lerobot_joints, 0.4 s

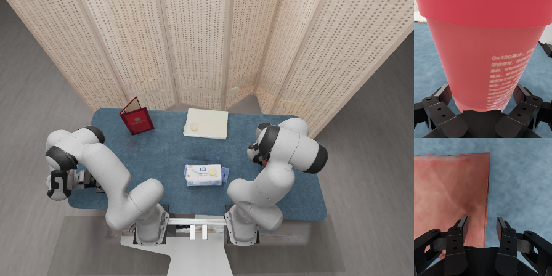R joints -42 10 17 -155 -44 152 122, 322 -416 37, -19 -21 -96, -49 87 -9, 40. L joints 41 47 29 -118 -41 84 137, 201 497 19, 14 -92 -36, -99 -17 3, 85. Camera -189 -33 1264, 48 -2 -88, 0 -100 2
{"right_j1.pos": -42.2, "right_j2.pos": 9.7, "right_j3.pos": 17.0, "right_j4.pos": -154.7, "right_j5.pos": -43.5, "right_j6.pos": 151.9, "right_j7.pos": 121.6, "right_grip.pos": 47, "left_j1.pos": 41.4, "left_j2.pos": 47.0, "left_j3.pos": 28.7, "left_j4.pos": -117.7, "left_j5.pos": -41.0, "left_j6.pos": 83.9, "left_j7.pos": 136.9, "left_grip.pos": 100}

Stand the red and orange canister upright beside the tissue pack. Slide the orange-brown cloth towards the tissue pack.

{"right_j1.pos": -42.2, "right_j2.pos": 11.8, "right_j3.pos": 16.8, "right_j4.pos": -153.4, "right_j5.pos": -43.9, "right_j6.pos": 153.0, "right_j7.pos": 122.6, "right_grip.pos": 0, "left_j1.pos": 40.6, "left_j2.pos": 45.3, "left_j3.pos": 28.5, "left_j4.pos": -120.4, "left_j5.pos": -42.3, "left_j6.pos": 86.6, "left_j7.pos": 138.3, "left_grip.pos": 100}
